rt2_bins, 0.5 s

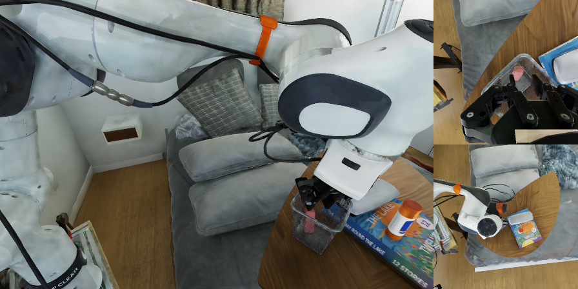R 498 -413 92, 17 20 -97, 79 -62 1, 30. Camera 137 -507 451, 54 64 -55, 75 -66 -2

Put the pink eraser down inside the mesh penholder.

0 117 137 193 129 128 127 151
